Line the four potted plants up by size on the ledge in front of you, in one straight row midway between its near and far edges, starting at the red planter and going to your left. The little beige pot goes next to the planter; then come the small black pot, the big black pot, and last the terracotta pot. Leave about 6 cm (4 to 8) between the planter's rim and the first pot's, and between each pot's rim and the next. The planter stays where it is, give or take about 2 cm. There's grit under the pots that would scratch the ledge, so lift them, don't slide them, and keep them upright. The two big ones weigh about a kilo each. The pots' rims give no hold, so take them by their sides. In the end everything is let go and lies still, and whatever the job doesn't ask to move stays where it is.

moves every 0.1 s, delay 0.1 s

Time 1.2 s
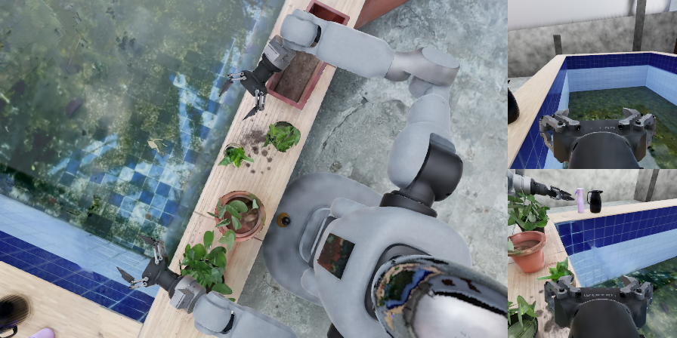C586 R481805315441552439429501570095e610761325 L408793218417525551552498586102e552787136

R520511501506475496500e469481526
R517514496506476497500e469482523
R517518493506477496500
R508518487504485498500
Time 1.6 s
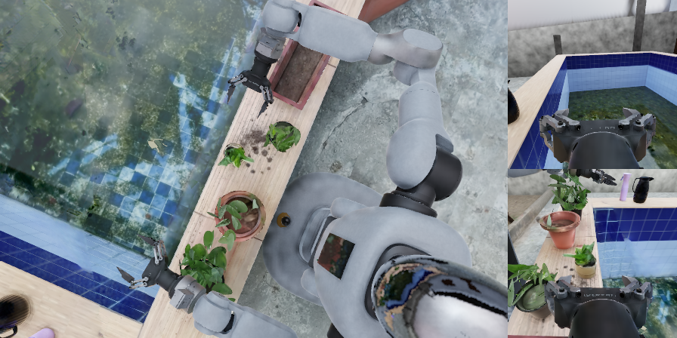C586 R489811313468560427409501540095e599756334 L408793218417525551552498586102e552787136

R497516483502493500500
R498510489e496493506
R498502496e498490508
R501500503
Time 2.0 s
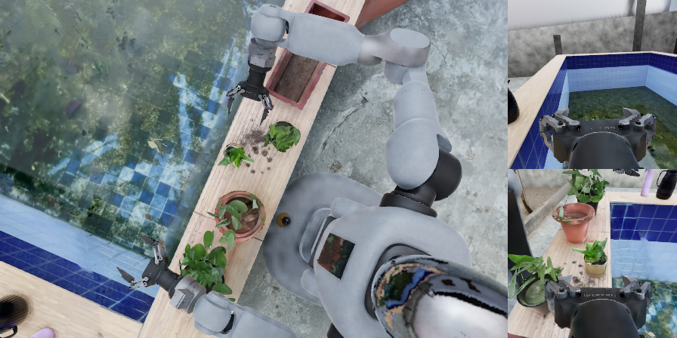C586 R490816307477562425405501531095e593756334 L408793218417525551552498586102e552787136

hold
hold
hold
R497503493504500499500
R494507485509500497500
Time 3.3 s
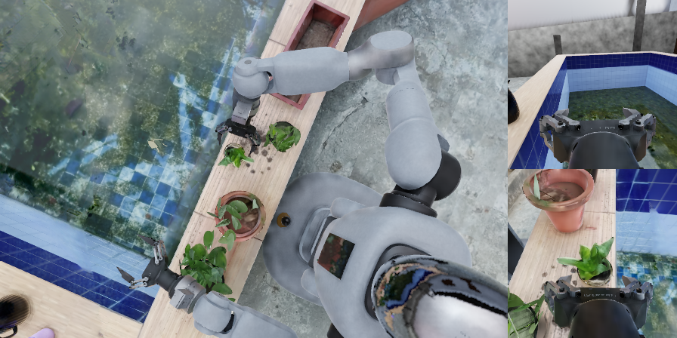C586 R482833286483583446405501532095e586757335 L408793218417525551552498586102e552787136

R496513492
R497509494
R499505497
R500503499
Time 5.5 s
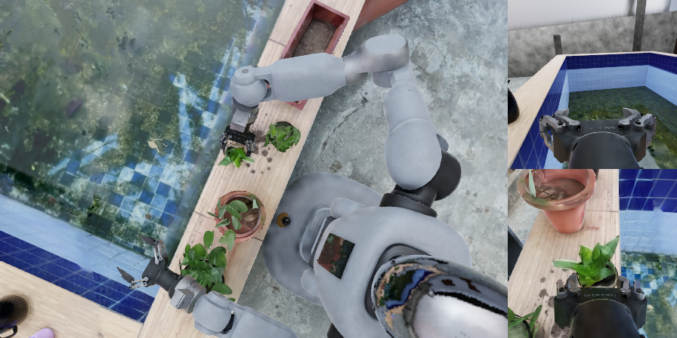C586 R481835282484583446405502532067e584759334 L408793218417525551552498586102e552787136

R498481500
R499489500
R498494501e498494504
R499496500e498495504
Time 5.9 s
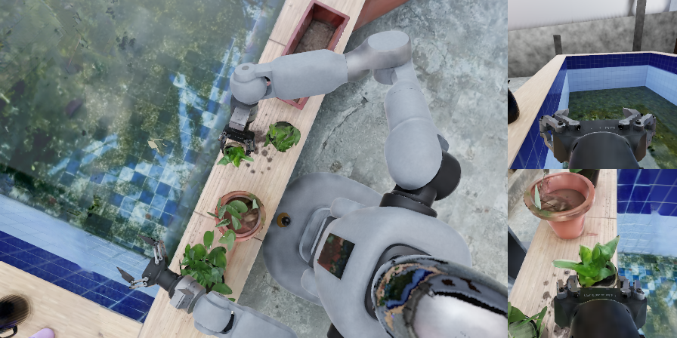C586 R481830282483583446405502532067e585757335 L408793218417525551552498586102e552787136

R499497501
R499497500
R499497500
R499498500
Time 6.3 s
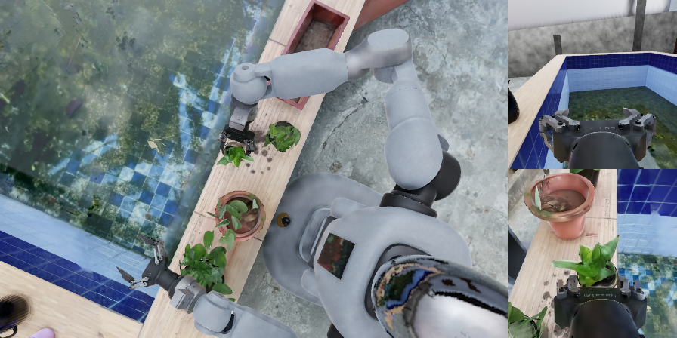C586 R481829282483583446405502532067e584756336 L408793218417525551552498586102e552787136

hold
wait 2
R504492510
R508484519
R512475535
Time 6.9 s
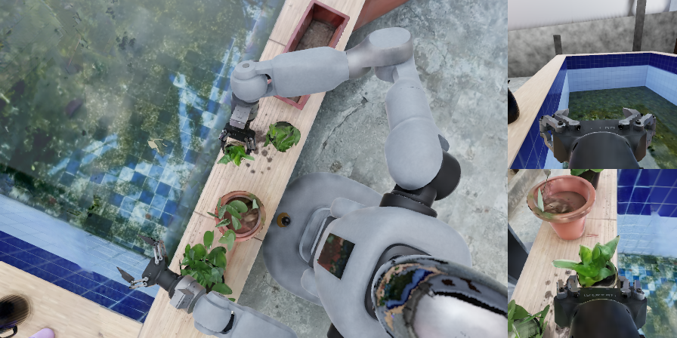C586 R482827284484582446405502532067e586754337 L408793218417525551552498586102e552787136

R515469543
R517484553
R518502557501499500490e513477510
R514531540e503492504
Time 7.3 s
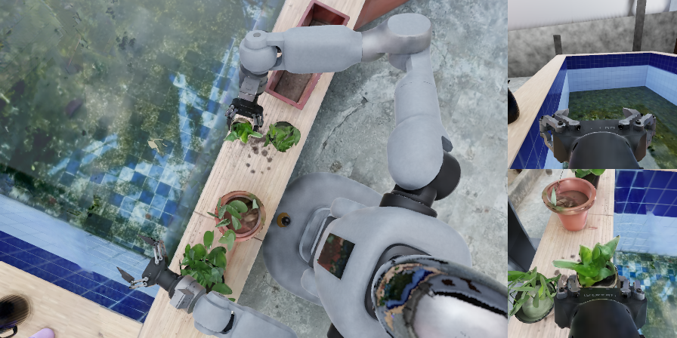C586 R488818301483582445405500530067e592746341 L408793218417525551552498586102e552787136

R507548523
R505546505
R504535501
R501522501
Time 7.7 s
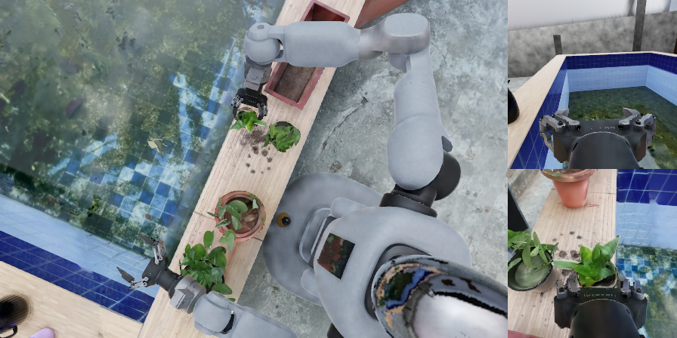C586 R491833309484583446405501530067e591747341 L408793218417525551552498586102e552787136

R501515500
R502509500
R502505499
R501503499
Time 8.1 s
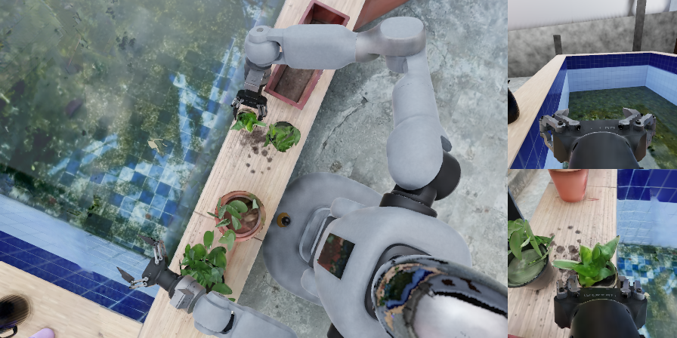C586 R491837310484583446405501531067e590749340 L408793218417525551552498586102e552787136

R501502500
R501502500
R501502500
R501502499
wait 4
R500500500500500500516 L500500500500500500460
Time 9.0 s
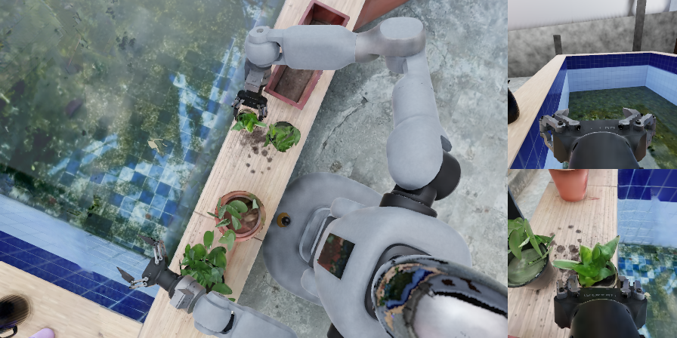C586 R491838309484583446405502530067e590749340 L408793218417525551552498586102e552787136

R500500500500500500516 L500500500500500500460
R500500500500500500513 L500500500500500500461
L500500500500500500480
L500500500500500500492
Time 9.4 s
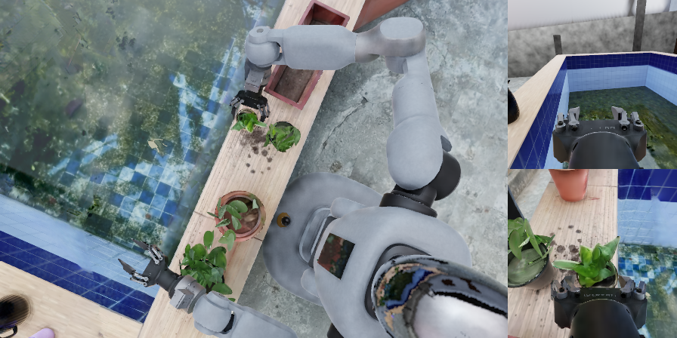C586 R491838309484583446405502530081e590749340 L408793218417525551552498586060e552787136

hold
hold
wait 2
R501492503 L508497502498506496500
R502484506 L517494504495513493500
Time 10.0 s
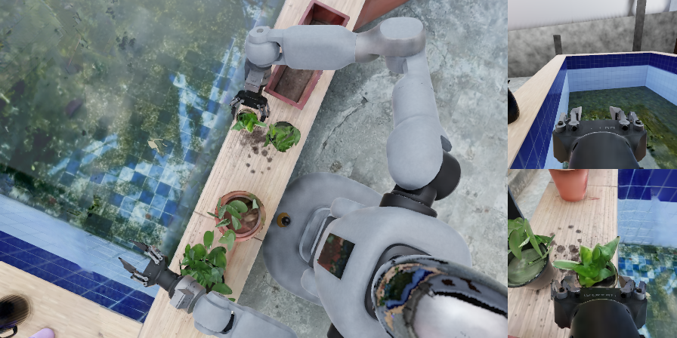C586 R491838309484583446405502530081e590748340 L409793218419527552553497584055e550786134

R502472510 L520486502493517493500e470483454
R502465512 L524486503492519492500e462477449
R502457512 L526488502490520493500
R503452512 L527489503490521493500
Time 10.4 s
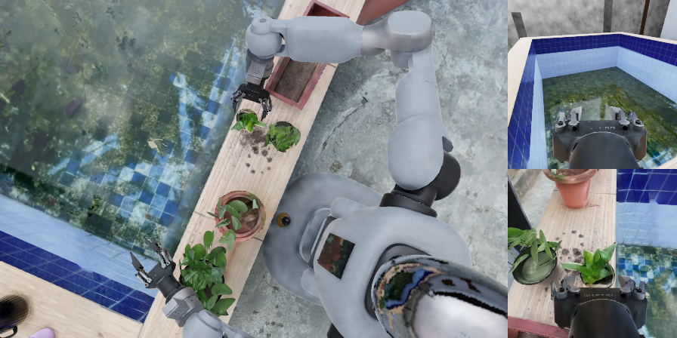C586 R492827313485583446405502530081e593744342 L419791221438542567572497569055e538778117

R503447507500501502500e513469511 L530494504489522494500
R504444503e514467510 L533499503489522495500
R508450489500500501500 L536502503490522495500
R508455474498501501500 L536504500490522496500e459440476
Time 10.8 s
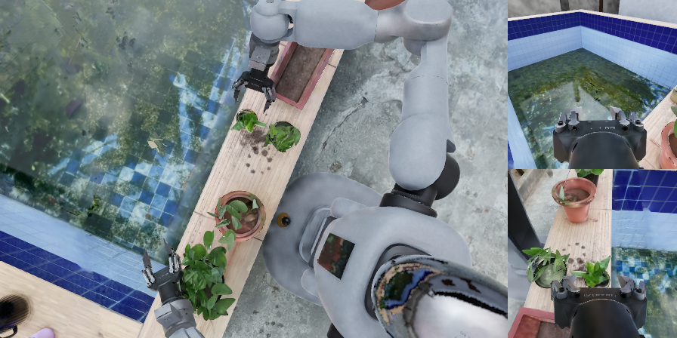C586 R494807314483582445405502532081e598733345 L432788223465556575590498543055e517754095

R509471458 L537506498490523497500e461438481
R510485451498501501500 L538508495489523498500
R511498443497500501500 L540511494490523498500
R510505444498500501500 L541511493491523499500e480473500
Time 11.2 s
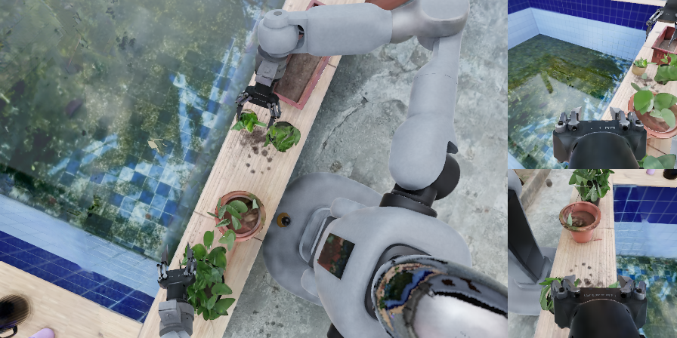C586 R496797299480580443406501535081e603729346 L449790223493567574599498511055e503734089

R508512444498500500500 L541515489492522500500e486477499
R507515445497500500500 L543518486493522500500
R504519450 L544525484495520499500
R503521456 L539530483497517500500
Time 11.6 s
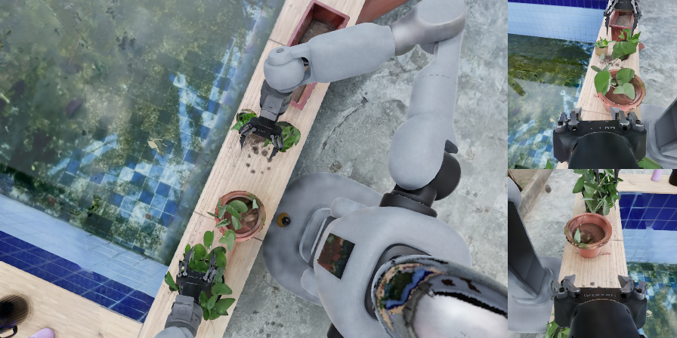C586 R498802278478578442407501536081e603732345 L467797219515575565598498480055e498727089

R500520465 L532536486498511499500
R499518471 L525537492499506498500
R498516480499500500500 L516531501
R499513484 L510524507
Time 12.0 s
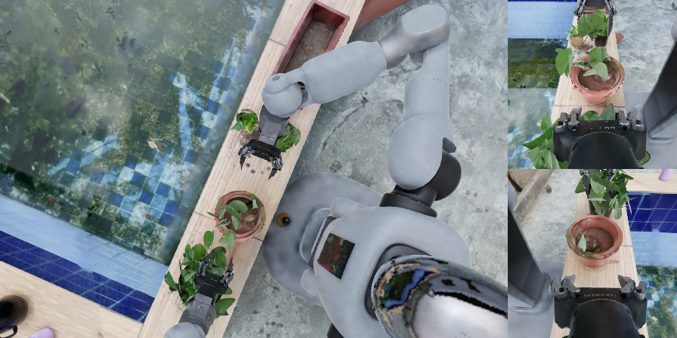C586 R497809266478578441407501536081e600739343 L478810214524576561594498466055e499728088

R500508493 L505512505
R500503498 L502505501
hold
hold
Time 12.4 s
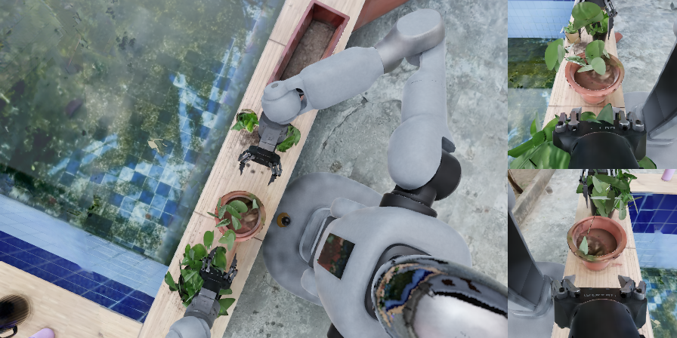C586 R497812263478577441407501536081e598743342 L480814216524576561594497466055e500733090

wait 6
R497511493500500500473 L503511506501501500500
R493521486500501500473 L505523512
R492532474499500499480 L510533522
R490538469499500499494 L511537528
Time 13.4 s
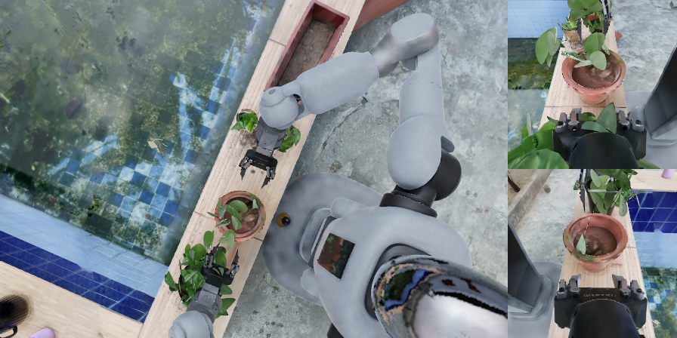C586 R495818259478578441407501536058e596747340 L481821219525576561594498465055e500739092

R492534471 L511532526
R494528478 L508526520
R496518487 L503516513
R498512491 L504511509
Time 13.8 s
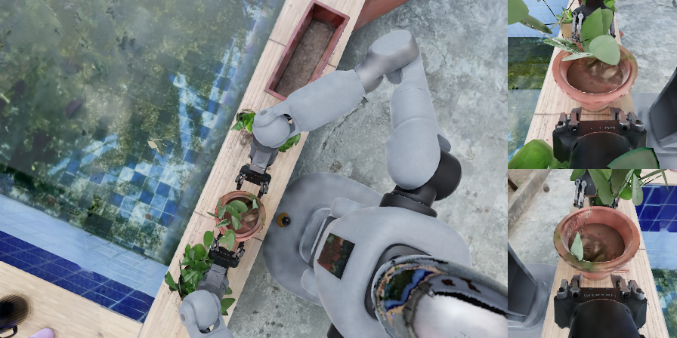C586 R491830250478577441407501536055e590756335 L485833228525575561594497465055e501751099

R499506496 L500504504
R501502498 L500501502
hold
hold
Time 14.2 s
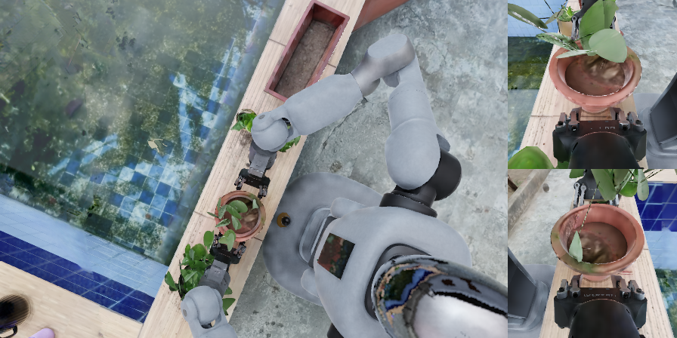C586 R491832248478577441407502536055e589758334 L486835230525575561594497465055e501754101

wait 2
R500499496 L502499503
R499498492 L504498506
R498495487 L506495510
R496491482 L508492513
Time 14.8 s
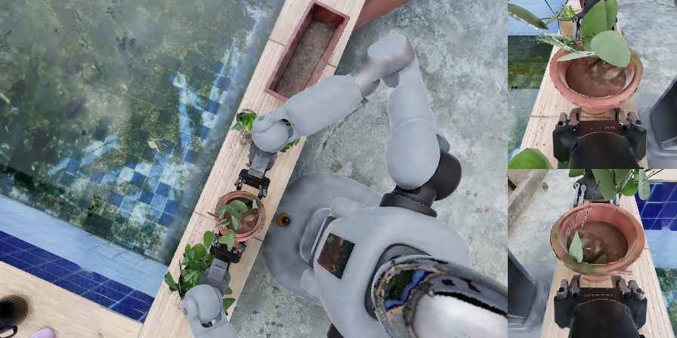C586 R491832248478578442407502537055e588759333 L486835230524576560594497466055e500754102

R496488480 L509489515
R496486480497498502500 L510487515503502500500
R498482480497497502500 L511484516504502499500
R498479480496497502500 L511480516504502499500
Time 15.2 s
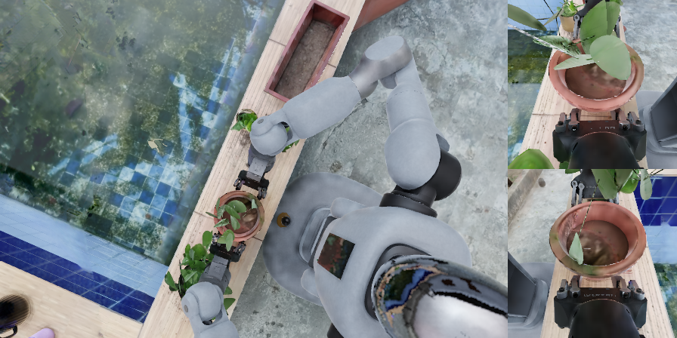C586 R490833248479580444408502539055e587759333 L485835230523578558594497467056e500755103

R498472480496497503500 L511473516505502499500
R498466480495497503500 L511467516505503499500
R498462481495497503500 L510462515506503499500
R497461482495497503500 L510461515506503500500
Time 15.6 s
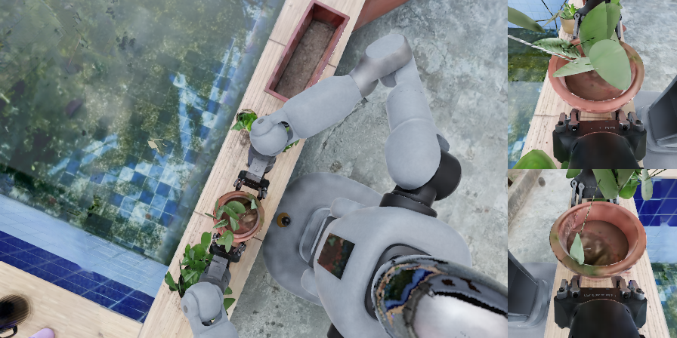C586 R490828248479581445408502539055e587758334 L485831230523579557595496468056e499754102

R499470481495497503500e494494505 L511471515505503500500
R499479482496497503500e495496503 L511480515505503499500
R500485482496497502500 L512484513505503499500
R501485482495497502500 L512485512505503499500
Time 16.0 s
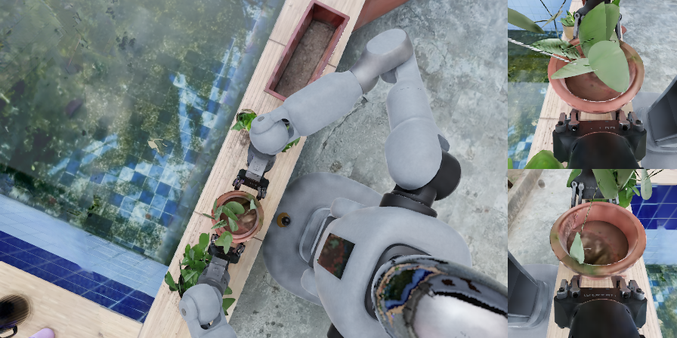C586 R490823248478580445408502539056e586756336 L484826230522579557595497468056e498752101

R500485482495497502500 L512485513505503499500
R500485482496497503500 L511485513506503499500
R499486483496497503500 L511485513506503499500
R500486483496497502500 L511485513505503499500
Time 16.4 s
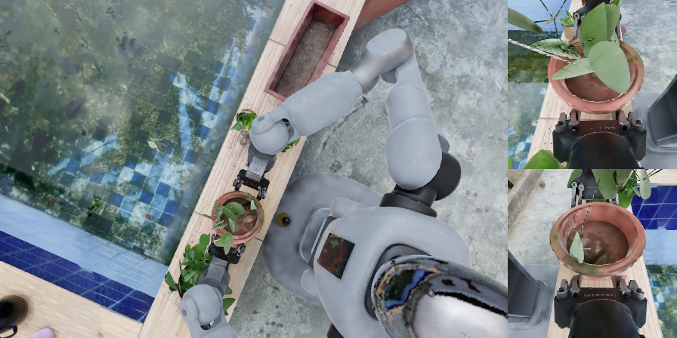C586 R490823248478580444408502539056e586756336 L485826230522579558594497467056e498752101

R500486483496497502500 L511485514505502499500
R500486483496497502500 L511486514505502499500
R499487483496497502500 L511486514505503499500
R499487483496497502500 L510485514505503499500
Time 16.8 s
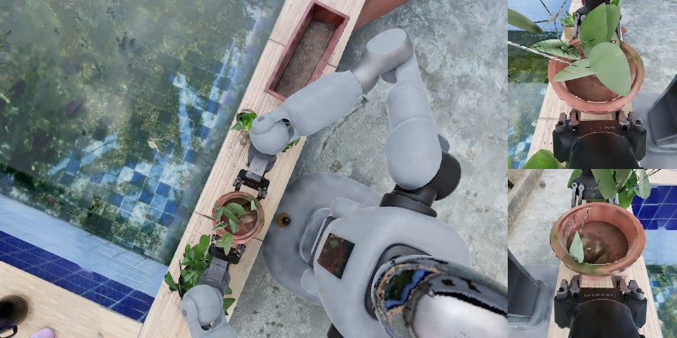C586 R490823248478580444408502539056e586756336 L485826230522579558595497468056e498752101

R499487483496497502500 L511485514505503499500
R500487483496497502500 L511486513505503499500
R500487483496497502500 L511486513505503499500
R499484494496497502500 L511482525505502499500
R499480505496497502500 L511478536505502499500
R497478515496497502500 L510474546505502499500
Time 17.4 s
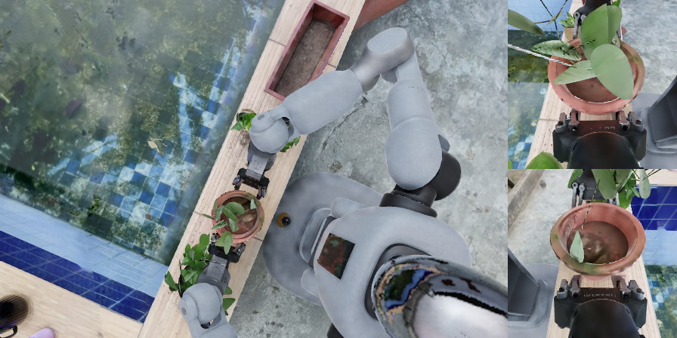C586 R490821250478580444408502538056e587754337 L485825233522579557595496468056e497753103

R497478518496497502500 L509474548505502499500
R497479521496497502500 L508474549506502499500
R497482521495497502500 L508477548506503499500
R496484522496497501500 L507479548505502499500
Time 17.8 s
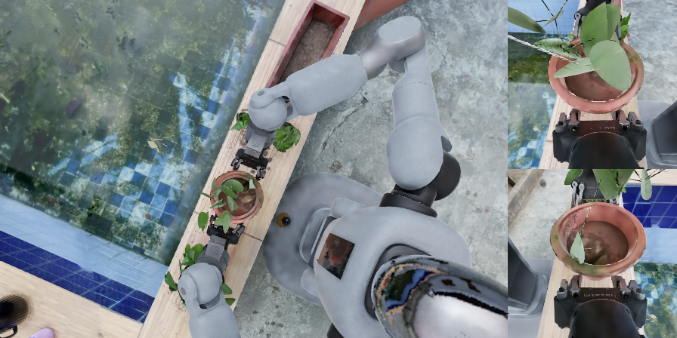C586 R489817264478580444407501537056e590748340 L484820247522578559595497469056e490758114

R495484521496496501500 L506481544503502500500e438454529
R495484506495496502500 L505486527502503501500
R494489508495497502500 L505493529503502500500
R494494515496497502500 L505497538503501499500
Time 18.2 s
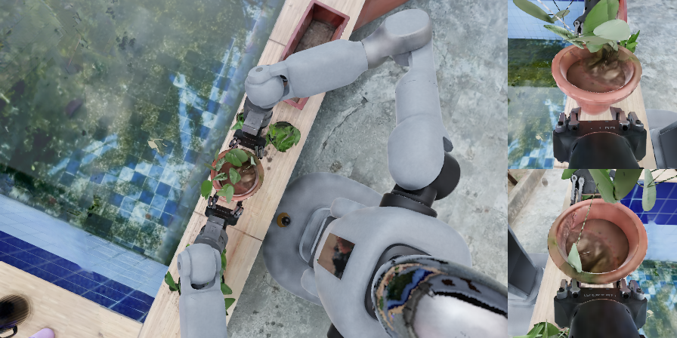C586 R488816276480580443407502536056e592743342 L483817259522577560595497469057e473746123

R490495523497498502500 L503496548503501500500e475493542
R491493508496498502500 L503493534e480490529
R492501500496498502500 L504501525503501500500
R493508496496497502500 L507508523504501499500
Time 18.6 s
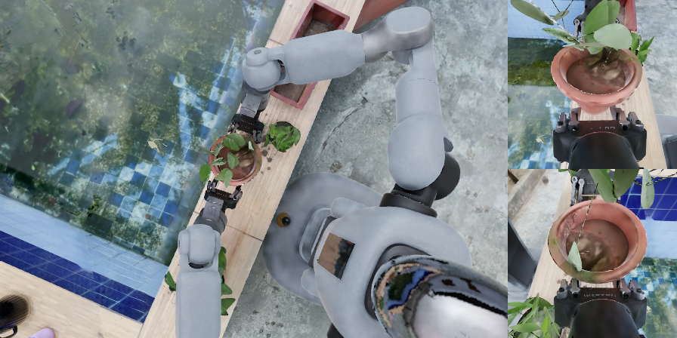C586 R487818287480580443406502535056e591742343 L482819270521578559595497470057e466745134

R494511496497497501500 L508510525504501499500
R494507492496497502500 L508505523504502499500e492497519
R493502489496498502500 L508500522504502499500e489491517
R493500485496498502500 L508497519504502499500
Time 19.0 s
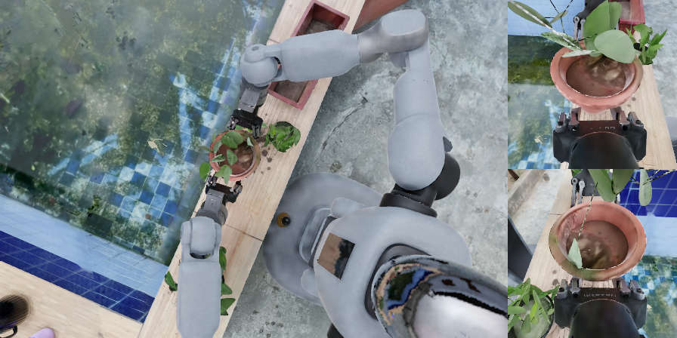C586 R486825291481580443406502534056e590744342 L482827274520578559596497471057e465746139

R494499482496498502500 L509496517505502499500
R494498481496498502500 L510494517505502499500
R494498481496497502500 L510493517505502499500e493492511
R494497481495497503500 L510493518505502499500e491489511
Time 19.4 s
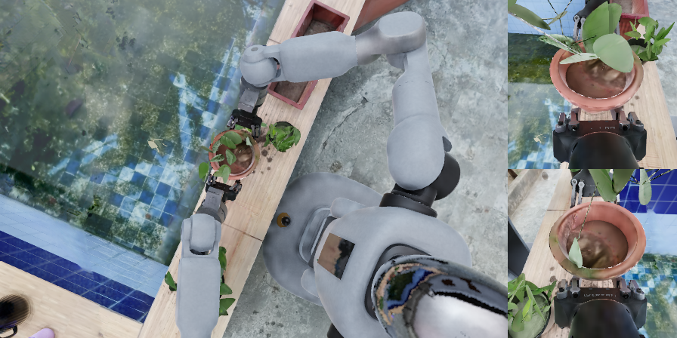C586 R486829292481581444406502534056e589746342 L481831275520579558596496472057e464745141

R494497480495497503500 L510492517505502500500
R495496480496498502500 L511490518505502499500
R495493480496498502500 L511487517505502499500
R494491480496498502500 L510485518506502499500e496496507
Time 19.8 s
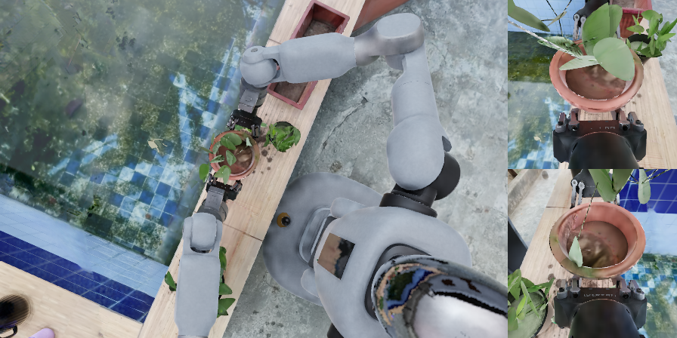C586 R486831293481580444406502534056e588747341 L481834275520579558596497472057e462743143

R494490480495497502500 L511484518506502499500e496496506
R494490480495497502500 L511483518506503499500
R494489480496498503500 L511483518506503499500
R495489480496498503500 L511483518506503499500
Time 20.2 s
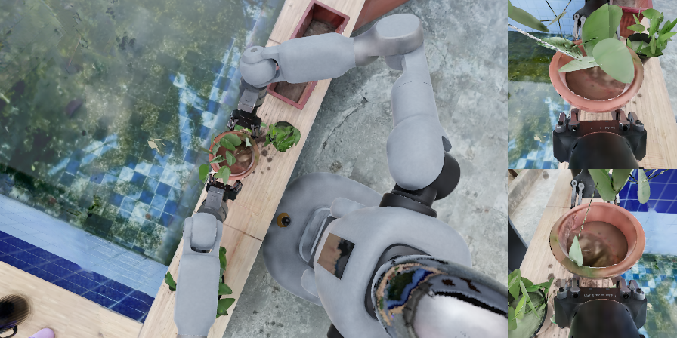C586 R486832293481580443406502534056e588747341 L481834275520579558596497472057e461742144

R495489480496498502500 L511482518506502499500
R495489480495497502500 L512482518506502499500
R495489480495497502500 L512482518506502499500
R495489480496497502500 L512482518505503499500
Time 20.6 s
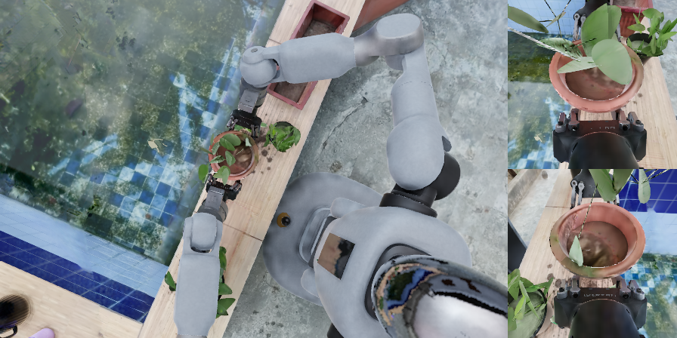C586 R486832293481580444406502534056e588747341 L481835275519579558596497472057e461742144

R495489480496498502500 L512482518505503499500
R495489479496498502500 L511483518506503499500
R495489479495497502500 L511483517506502498500
R495489479495497503500 L512483517506502498500
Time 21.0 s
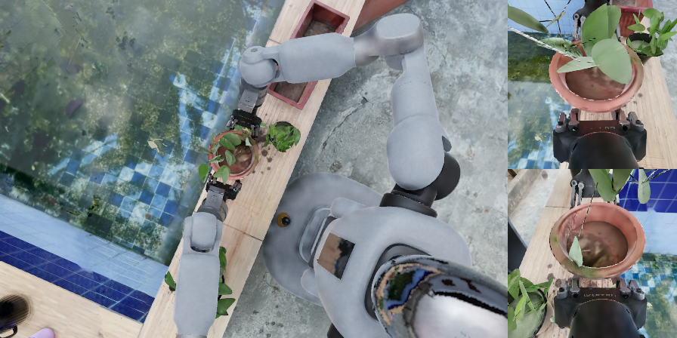C586 R486832293481580444406502534056e588747341 L481834275519579558596497472057e461742144

R495489479495497503500 L512483517506502499500
R495489479496498503500 L511482518506502499500
R495489480496498502500 L511482518506502499500
R495489479496498502500 L511482518506503499500
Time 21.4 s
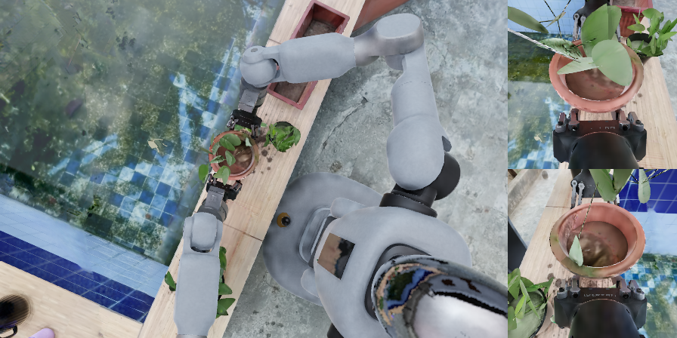C586 R486832293481580444406502534056e588747341 L481835275520579558596497472057e461742144

R495489479495497502500 L511482518506503499500
R495489479495497502500 L511482518506502499500
R499493492497498501500 L505490506504501499500
R503498504498500501500 L499498494502500499500
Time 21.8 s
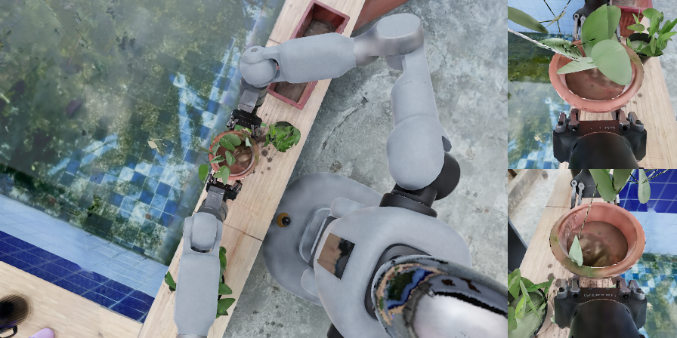C586 R486832293481580443406502534056e589746341 L481834275520579558596497472057e461742143

R503488505 L498487492
R503481506 L497477493
R504469512 L491465484e494471480
R505462519 L485457475e496463469
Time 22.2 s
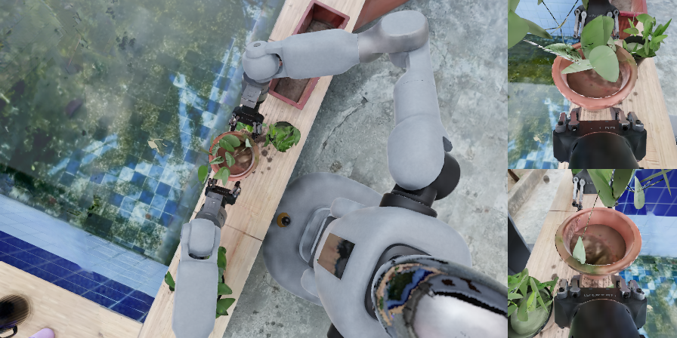C586 R487828294481579442406502534055e590745342 L481831272521578559596496471055e461740140

R506452526 L477456462502499500500
R506445524499499501500 L478457457502499499500
R502440513 L470458454502498500500
R498439503499499502500 L467458457504498500500
